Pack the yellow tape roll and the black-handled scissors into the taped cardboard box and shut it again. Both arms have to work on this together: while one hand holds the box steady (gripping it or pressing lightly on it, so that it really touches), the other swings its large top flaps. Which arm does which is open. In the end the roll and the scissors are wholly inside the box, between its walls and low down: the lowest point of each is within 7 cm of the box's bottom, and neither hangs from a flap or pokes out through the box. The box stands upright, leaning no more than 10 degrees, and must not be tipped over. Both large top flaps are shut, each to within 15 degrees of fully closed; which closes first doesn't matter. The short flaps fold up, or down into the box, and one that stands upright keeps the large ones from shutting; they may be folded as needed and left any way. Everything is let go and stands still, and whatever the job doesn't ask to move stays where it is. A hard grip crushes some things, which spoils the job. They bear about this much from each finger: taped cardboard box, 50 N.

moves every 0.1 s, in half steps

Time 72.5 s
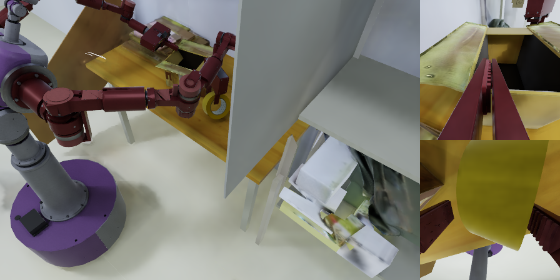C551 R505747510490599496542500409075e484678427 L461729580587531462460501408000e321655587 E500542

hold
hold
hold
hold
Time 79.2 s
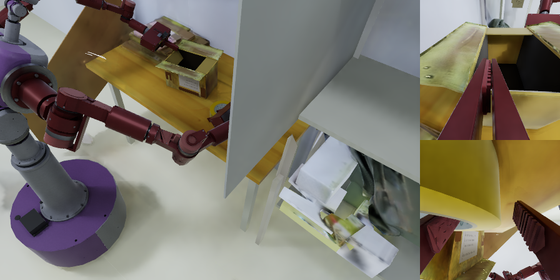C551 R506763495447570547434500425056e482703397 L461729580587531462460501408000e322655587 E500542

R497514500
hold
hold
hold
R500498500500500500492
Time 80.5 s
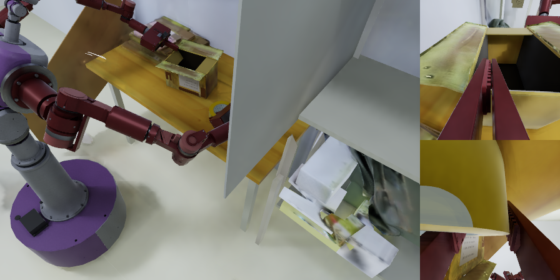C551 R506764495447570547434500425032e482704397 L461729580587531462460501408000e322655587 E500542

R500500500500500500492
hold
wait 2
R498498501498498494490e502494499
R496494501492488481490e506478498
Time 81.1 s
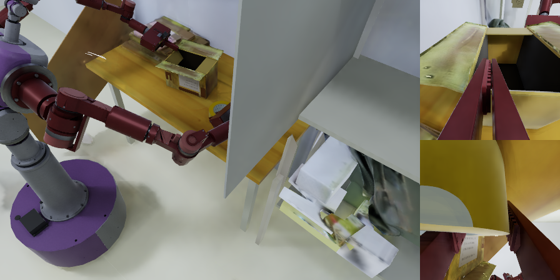C551 R506764495448573545435501424032e482702396 L461729580587531462460501408000e322655587 E500542

R494488500486476465490e511456498
R500482494483468449490e515438493
R510474487481462438490e514426485
R520466480480460430490e512420480
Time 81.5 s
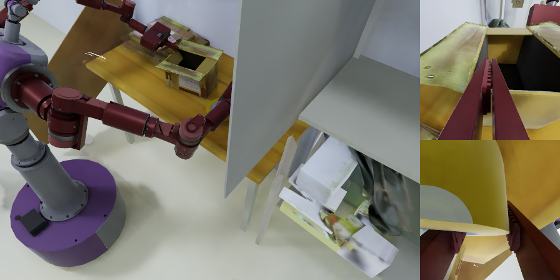C551 R507761493474594523459511410032e485689394 L461729580587531462460502408000e322655587 E500542

R527454479484460426490e508418475
R527446479489460428490e502420469
R526444481489462435490e498428467
R520448483493468446490e495440470
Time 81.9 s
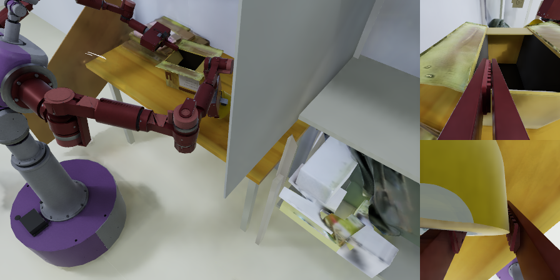C551 R511751488517598513493514401032e485674389 L461729580587531462460501408000e321655587 E500542

R512458490497476460490e495456473
R506472495499484477490e496474483
R503488497499494490490e499490493
hold
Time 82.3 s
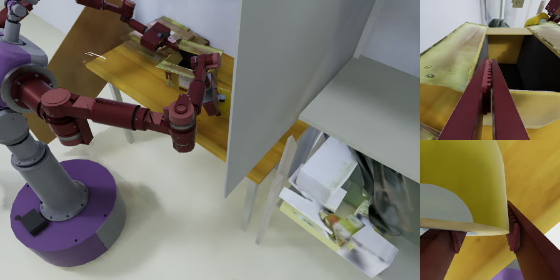C551 R512747487530594513504513401032e485669386 L461729580587531462460501408000e321655587 E500542

hold
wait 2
R508502501502498496490e499498498
R524510500500492484490e498492494
R543520498498484470490e498484491
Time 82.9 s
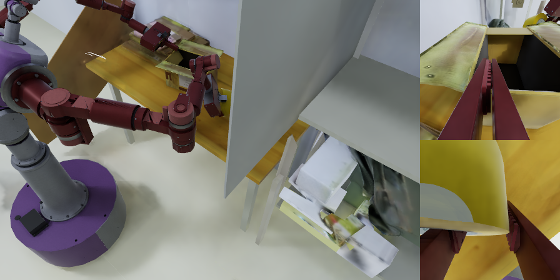C551 R517748487538591515509512401032e484668385 L461729580587531462460501408000e321655587 E500542

R552522500499476459490e495478485
R547518502499468456490e494476481
R534514505499462459490e494474481
R518512506499462464490e493476482
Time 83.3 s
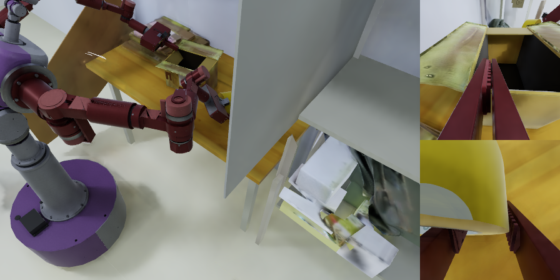C551 R525753487559577526536505407032e483663382 L461729580587531462460501408000e321655587 E500542

R505510506498468473490e494480487
R498508504497480484490e496488493
R498500504500492494490e497496497
hold
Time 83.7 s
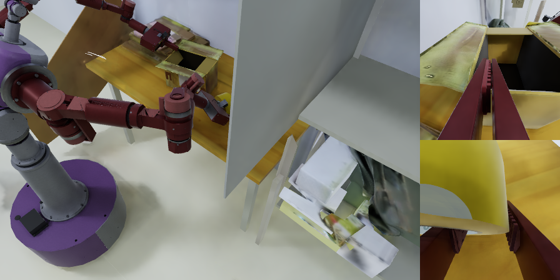C551 R525754488562571533547500412032e483661380 L461729580587531462460501408000e322655587 E500542

hold
hold
hold
R502512499e501504504
R502536499e506510513
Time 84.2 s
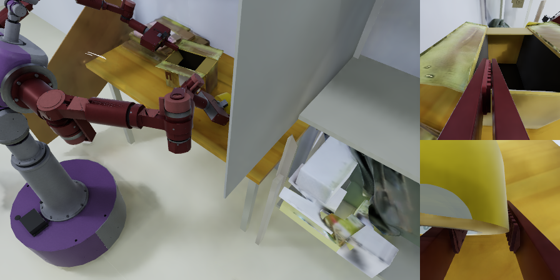C551 R525755488562571534547501412032e483661380 L461729580587531462460501408000e322655587 E500542

R500542500e506512516
R497524500e503508510
R500506500
R501512504e504506507
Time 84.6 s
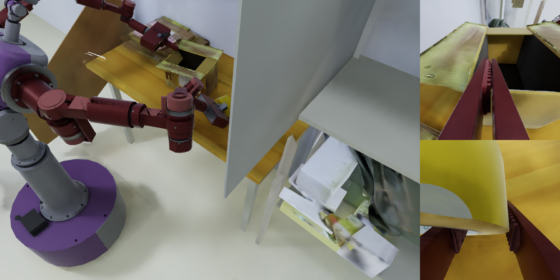C551 R525759488562571534548500412032e483662382 L461729580587531462460501408000e321655587 E500542

R497504503
hold
hold
R500500500500500500526
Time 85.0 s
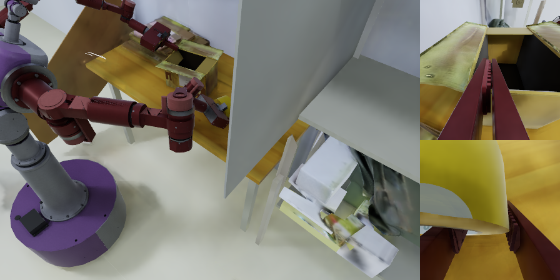C551 R525759489562571534548501412039e483663382 L461729580587531462460501408000e321655587 E500542

R500500500499500498526
R500500500500500500510
hold
hold
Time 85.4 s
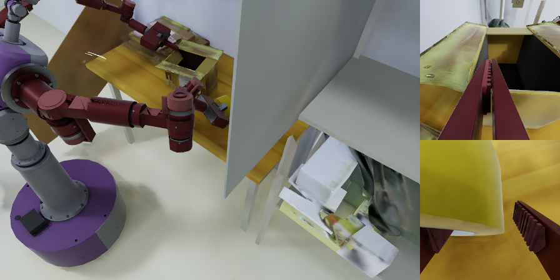C551 R525759489562570534548500412057e483662382 L461729580587531462460501408000e321655587 E500542

hold
R493490495
R485482492
R482480492
R484480490
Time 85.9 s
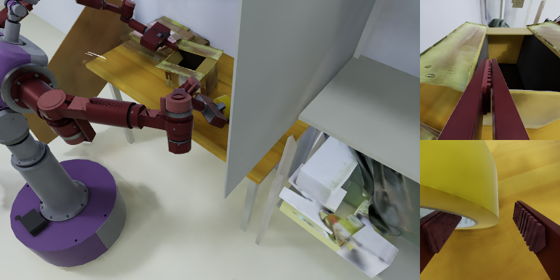C551 R522756487562571534547500412057e483662380 L460729580587531462460501408000e321655587 E500542

R489486493
R489486493
R485482492
R482478492
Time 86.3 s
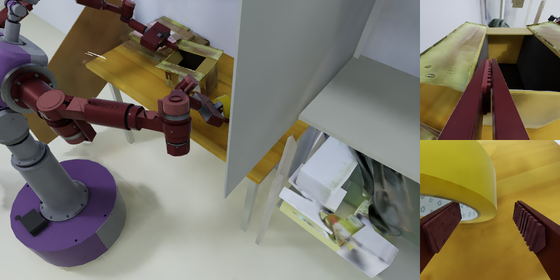C551 R519753485562571534547500412057e482661377 L460729580587531462460501408000e321655587 E500542

R482478492
R484480490
R484482490
R484480490500500500520e496484493
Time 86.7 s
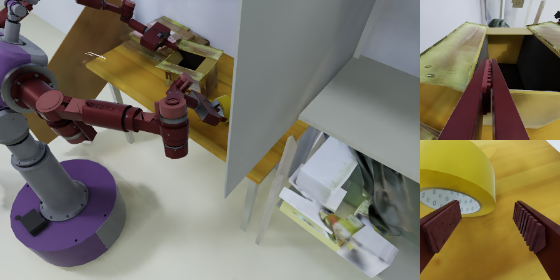C551 R516749483562571534547500412064e481659374 L460729580587531462460501408000e321655587 E500542

R484478490500500500520e495482494
R485478492500500500505
R482478492
R488486495
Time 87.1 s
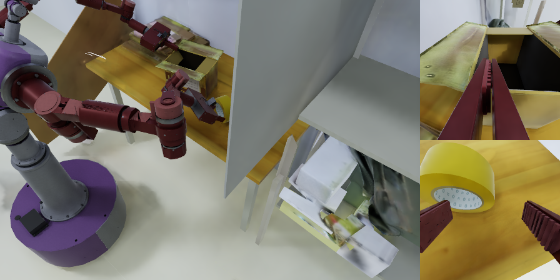C551 R512745481562571534547500412077e479657372 L460729580587531462460501408000e321655587 E500542

R496496498
hold
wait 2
R502482512503508503500e506496516
R499446535506528513500e514488551
